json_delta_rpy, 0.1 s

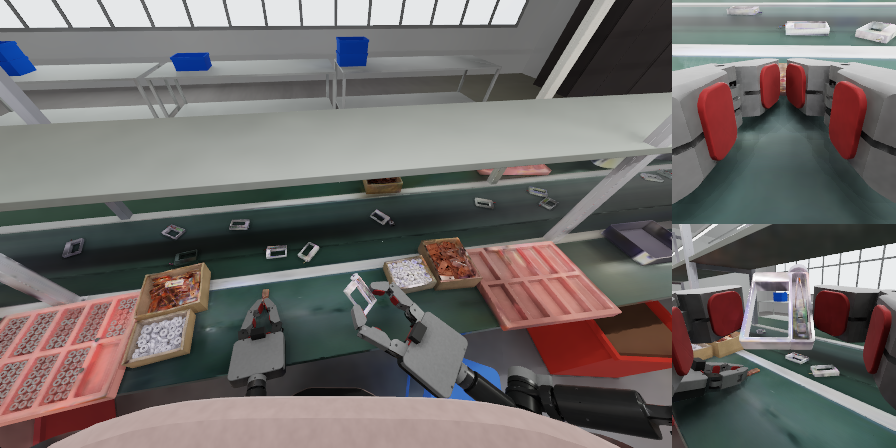R 347 -69 257, 60 79 16, 80 -60 -2, 33. L 433 257 18, 93 21 -31, 21 -98 -4, 16. Base. Camera 80 2 813, 69 -1 -73, 0 -100 1

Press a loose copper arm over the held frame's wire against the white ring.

{"right": {"grip": 0.22}, "left": {"position": {"x": 0.7, "y": 0.1, "z": 0.0}}}
